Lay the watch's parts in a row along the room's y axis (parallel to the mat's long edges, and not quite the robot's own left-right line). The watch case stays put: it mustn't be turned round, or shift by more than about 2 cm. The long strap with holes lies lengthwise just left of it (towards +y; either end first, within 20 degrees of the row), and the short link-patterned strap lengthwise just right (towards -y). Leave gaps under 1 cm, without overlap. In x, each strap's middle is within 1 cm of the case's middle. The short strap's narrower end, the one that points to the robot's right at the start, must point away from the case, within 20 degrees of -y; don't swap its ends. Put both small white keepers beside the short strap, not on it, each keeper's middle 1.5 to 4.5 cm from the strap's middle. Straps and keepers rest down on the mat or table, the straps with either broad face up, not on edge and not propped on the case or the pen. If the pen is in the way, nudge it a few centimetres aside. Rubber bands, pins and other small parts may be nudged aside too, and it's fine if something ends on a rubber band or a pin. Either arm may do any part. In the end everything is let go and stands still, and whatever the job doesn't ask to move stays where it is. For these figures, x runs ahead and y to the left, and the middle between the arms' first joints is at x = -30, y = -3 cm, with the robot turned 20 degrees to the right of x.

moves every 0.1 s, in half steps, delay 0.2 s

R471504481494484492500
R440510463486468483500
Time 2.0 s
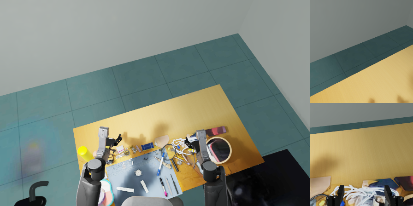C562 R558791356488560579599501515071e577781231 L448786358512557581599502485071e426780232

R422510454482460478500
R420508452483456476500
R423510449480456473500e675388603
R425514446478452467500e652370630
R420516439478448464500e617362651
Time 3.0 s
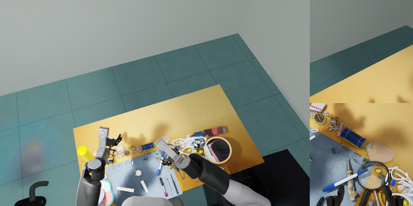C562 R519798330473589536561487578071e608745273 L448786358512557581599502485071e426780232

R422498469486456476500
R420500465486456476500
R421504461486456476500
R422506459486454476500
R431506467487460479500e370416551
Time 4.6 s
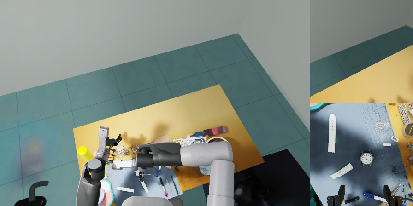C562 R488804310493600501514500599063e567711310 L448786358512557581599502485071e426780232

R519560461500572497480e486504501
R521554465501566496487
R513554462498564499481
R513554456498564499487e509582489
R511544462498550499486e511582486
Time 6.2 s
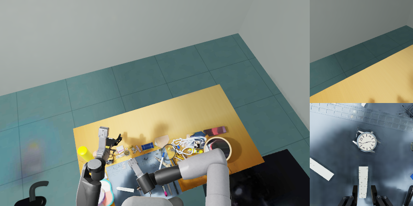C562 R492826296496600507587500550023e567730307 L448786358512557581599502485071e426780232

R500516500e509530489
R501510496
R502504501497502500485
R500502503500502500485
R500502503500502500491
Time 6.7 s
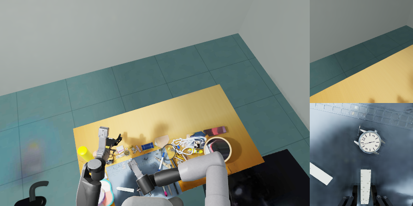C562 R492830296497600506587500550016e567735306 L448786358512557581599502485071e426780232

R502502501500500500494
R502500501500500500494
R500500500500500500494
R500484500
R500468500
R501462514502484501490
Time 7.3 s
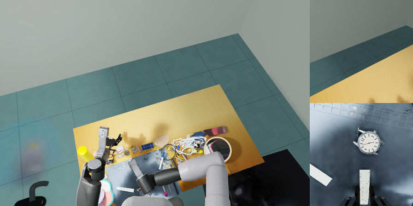C562 R492829295497600505587500550015e568734306 L448786358512557581599502485071e426780232

R505466525502468501490
R509480539502452501490
R510490545502440501490
R516498550501438498490e516486500
R516498550503438497490e514492499
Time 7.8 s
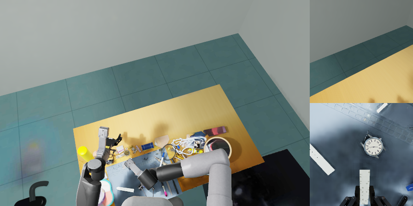C562 R492823301493600504565502576015e570728307 L448786358512557581599502485071e426780232

R513498544501438498490
R511498543500438500490
R513498544500440500490
R516498547501436498490e463404519
R517498548503432497490e448388519
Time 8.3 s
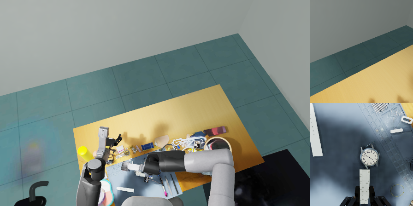C562 R495824311492600500515501599015e571722308 L448786358512557581599502485071e426780232

R524496556505430494490e450408511
R520504545504452495490
R511514530503472497490
R506524515501486498490
R503528505e503532500
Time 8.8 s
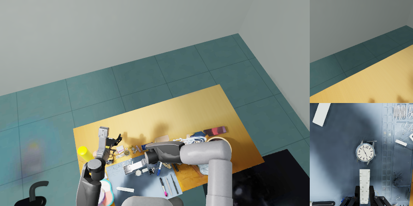C562 R498825320493600497468501595015e564709310 L448786358512557581599502485071e426780232

R501526498e510538500
R498520493
R497508497
hold
hold
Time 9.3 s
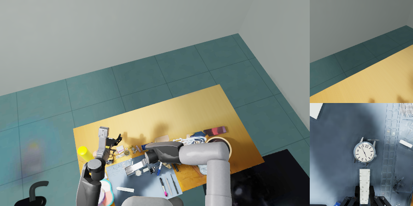C562 R498830321494600497466500594015e564713310 L448786358512557581599502485071e426780232

hold
R501502498500500500514
R501502498500500500511
R498484499500500500508
R499466502
R477462478502512501500e514506499
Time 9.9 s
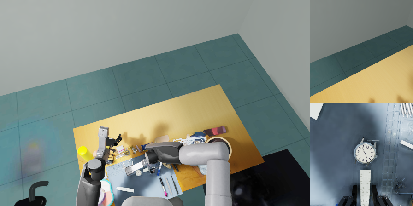C562 R498830320494600497466501594025e564714310 L448786358512557581599502485071e426780232

R456468453502524501500e507532498
R428486415497534503500
R417496403496538502500
R410502389495538503500
R409504391495540503500
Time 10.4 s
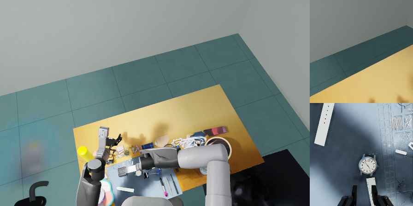C562 R487823310495600502490498599025e563721309 L448786358512557581599502485071e426780232

R426502413499534502500e431540490
R434500420498530499500e427514494
R461498450500516497500e450502498
R487500484
hold
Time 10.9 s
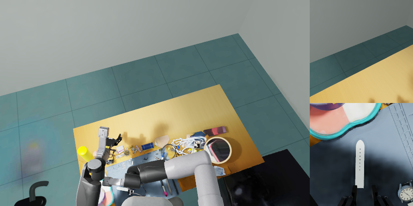C562 R472824291493600500514501599025e552734307 L448786358512557581599502485071e426780232

hold
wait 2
R500516500
R500532500
R501536496
R501530496e487488503
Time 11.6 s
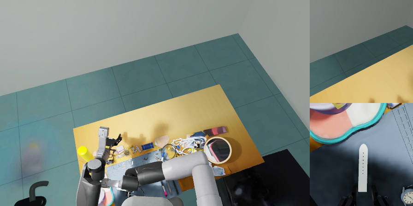C562 R472827292494600501514499599025e550735306 L448786358512557581599502485071e426780232

R500520497e486476507
R502510507
R500504503502500501484
R499502502502500501484
R500500500500500500489e495488503
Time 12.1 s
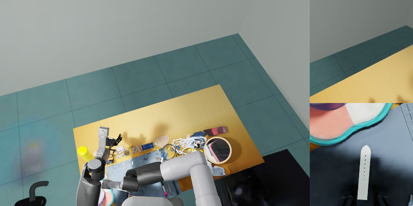C562 R472831291494600501514500599018e548734306 L448786358512557581599502485071e426780232

R500500500500500500492e495488503
R500500500500500500492
R500500500500502500492
hold
hold
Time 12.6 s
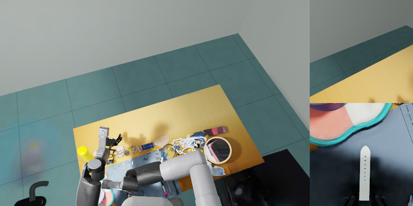C562 R472831291494600501514500599017e547733307 L448786358512557581599502485071e426780232

hold
R500484500
R500468500
R498458519500488500490
R496456536502476501490
R495470569502460501490e489426514
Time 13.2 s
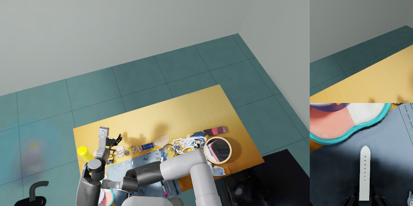C562 R472827291494600500511501599017e547729308 L448786358512557581599502485071e426780232

R496486587500446500490e465398510
R501498594504444498490e455404504
R505500592505442497490e457426498
R509514567505462494490e473474496
R507528539504490495490
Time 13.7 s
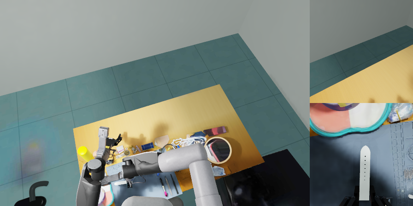C562 R470824306492600496471502596017e544718309 L448786358512557581599502485071e426780232

R499534504
R500528500
R498520499e511538499
R497516500e514540499
R498510493
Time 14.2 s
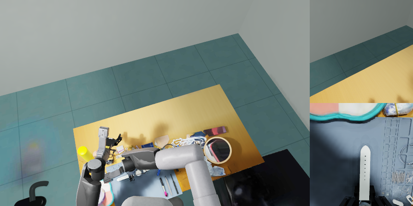C562 R471830311495600498466500594017e541718308 L448786358512557581599502485071e426780232

R498504499
hold
hold
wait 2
R499498502502500501514
R499498502502500501511
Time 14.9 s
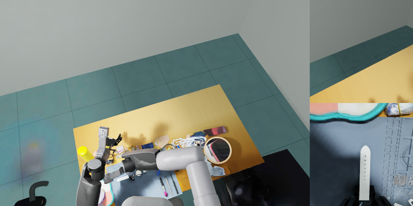C562 R470831311494600497467501594018e542721308 L448786358512557581599502485071e426780232

R501482498500500500509
R501468498
R502458520500512500500e525498505
R507458539500524500500e533508504
R510478563499542502500
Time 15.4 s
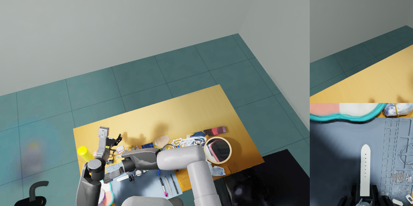C562 R471826312495600498469500595027e544721309 L448786358512557581599502485071e426780232

R515494582500554503500
R515504572499546502500
R511504550499534502500
R504500524500516500500
R501500506e499496502
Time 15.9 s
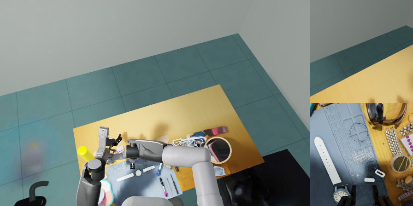C562 R474824328494600501505500600027e549726309 L448786358512557581599502485071e426780232

hold
hold
hold
hold
R498516499
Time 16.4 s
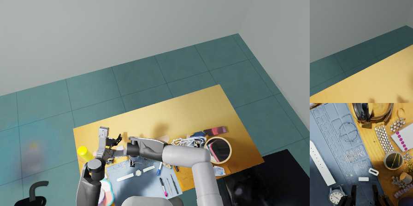C562 R474824329494600500507500600027e549727308 L448786358512557581599502485071e426780232

R498532499
R501536496
R501530496
R501520498
R500514500
R500506500500500500483
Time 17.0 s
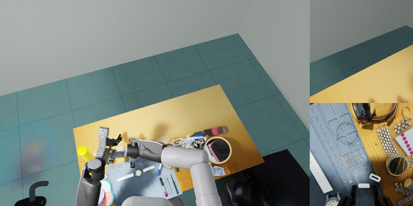C562 R474830329494600500507500600027e547729308 L448786358512557581599502485071e426780232

R500504497500500500482e496490502
R500502497500500500487e496488502
R501500498500498500492
R501502498500500500492
R501502498500500500492
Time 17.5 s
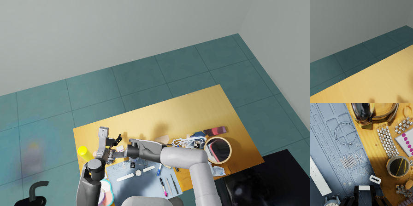C562 R474831329493600501507500600019e547729308 L448786358512557581599502485071e426780232

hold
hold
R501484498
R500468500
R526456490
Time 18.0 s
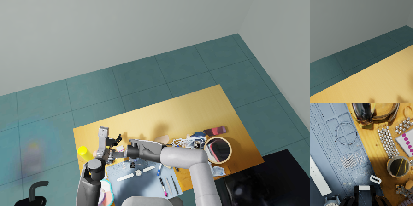C562 R474831328493600500507500600019e549728308 L448786358512557581599502485071e426780232

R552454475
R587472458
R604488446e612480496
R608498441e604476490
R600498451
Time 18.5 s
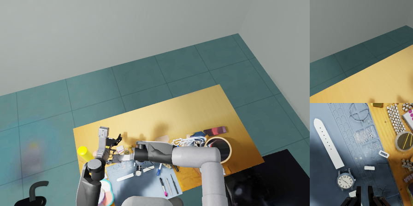C562 R489823320493600500507500600011e562725309 L448786358512557581599502485071e426780232

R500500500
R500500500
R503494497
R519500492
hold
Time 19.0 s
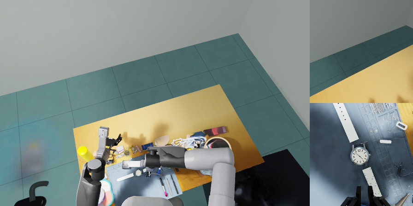C562 R498823315493600500507500600011e572723308 L448786358512557581599502485071e426780232

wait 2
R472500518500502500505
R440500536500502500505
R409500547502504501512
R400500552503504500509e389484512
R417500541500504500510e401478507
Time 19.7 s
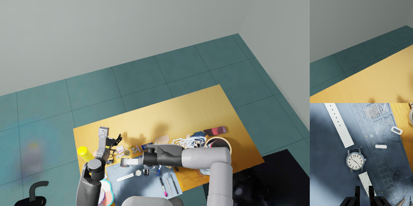C562 R487824322493600500510501599020e564723309 L448786358512557581599502485071e426780232

R440496538503502500506
R471498523
R486498507
hold
hold
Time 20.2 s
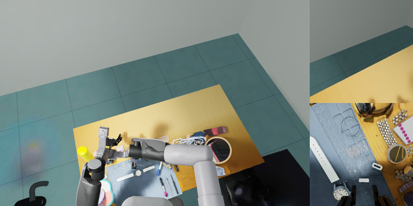C562 R477824327493600501512500599027e550722309 L448786358512557581599502485071e426780232

hold
R499516502
R499532502
R500536497
R500530497
R500520497
R500512497
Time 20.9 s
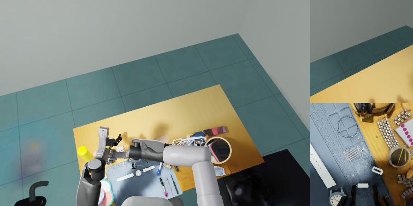C562 R477830328493600501512500599027e549724309 L448786358512557581599502485071e426780232

R498506499500498500482
R499502502500498500482
R500500500500500500488
R500500500500500500492
R499500502500500500491
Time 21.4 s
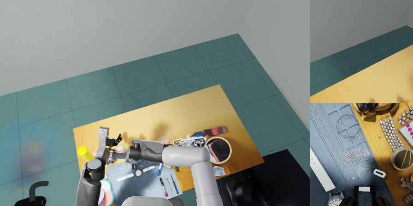C562 R477831327493600501511500599019e548725309 L448786358512557581599502485071e426780232

R499500502500500500491
hold
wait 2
R498484499
R500468500
R526456488
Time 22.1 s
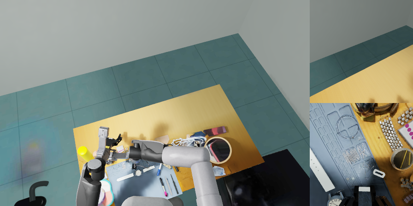C562 R477831327494600501511500599019e550724309 L448786358512557581599502485071e426780232

R552456478
R586474459
R602488449
R603500447e590468491
R591502453e570458490
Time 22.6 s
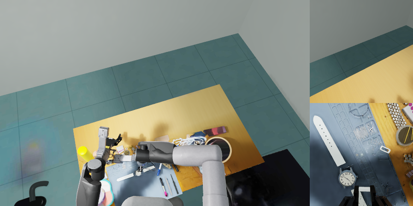C562 R491823320493600501511499599019e563720309 L448786358512557581599502485071e426780232

R560516477
R533530488
R512532495
R508528496e486498504
R503522500e482492506
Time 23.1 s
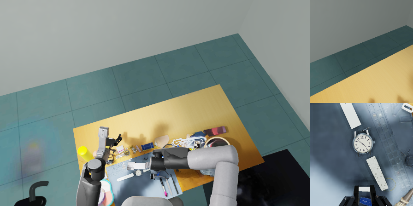C562 R503828313493600501511500599019e574717308 L448786358512557581599502485071e426780232

R503516503
R502508501
hold
hold
hold
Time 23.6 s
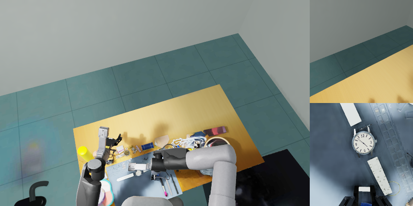C562 R503831313493600501511500599019e572717309 L448786358512557581599502485071e426780232

R500500500500500500514 L500488500
R500500500500500500510 L500474500
R500484500500500500507 L500452503
R502468501 L500438503
R473458520502510501500e483472504 L499442504
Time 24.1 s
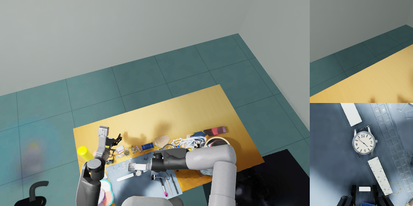C562 R503830313493600500511500599027e570716309 L448781358512558581599501484071e424779235

R448456538502518501500e460478508 L496454505
R414472561503524500500 L496478502
R395490571503532500500 L499490502
R384500568502534501500 Le471486504
R388502563499534502500 Le463482504
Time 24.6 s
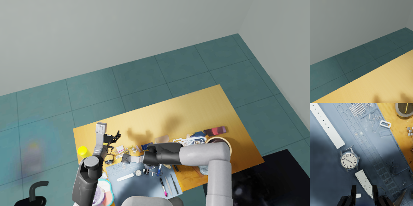C562 R489823323494600502529499596027e561715310 L448774358511557581599502485071e418778240

R408500551499528502500 L496498502
R429500540502520501500 L500500500
R462500518500510500500
R485500503 Le476488501
Le476488501
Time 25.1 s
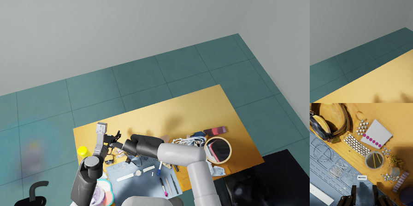C562 R470824335494600504548499587027e542722308 L449773358512557581599501485071e415776240

L496500499
hold
hold
hold
hold
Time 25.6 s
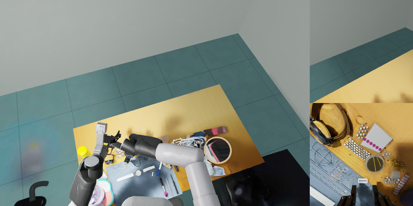C562 R470824334494600503549500587027e541722308 L448773358512557581599502485071e413775241

hold
hold
hold
R500516500
R500532500
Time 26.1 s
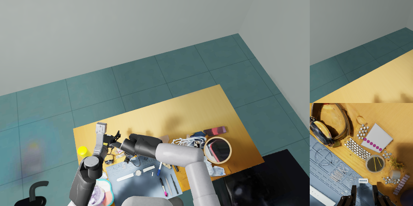C562 R470824334494600503549500587027e540724308 L448773358512557581599502485071e412775241

R501538498
R503532500
R503520500
R500512497
R497506500502500501482
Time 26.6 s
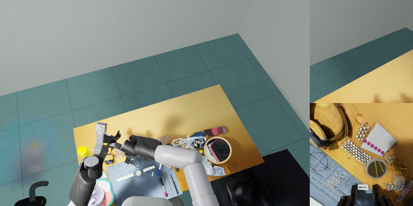C562 R470831334495600503549500587027e539727307 L448773358512557581599502485071e412775241

R499504502502500501482
R500502503500500500488
R502500501500500500492
R502500501500502500492
R502500501500500500492
